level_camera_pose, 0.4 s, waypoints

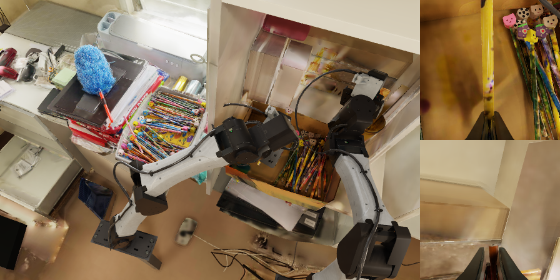R 474 553 518, 68 -12 72, 69 -21 -69, 11. L 176 652 373, 42 76 49, 81 -8 -58, 6. Camera 962, 2 86 51, 100 -2 0
R618638380568488572569479431011 L544663343542576549581492442006

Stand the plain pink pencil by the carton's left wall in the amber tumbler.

R618638380568487572570479431000 L547678343536589529590475465000
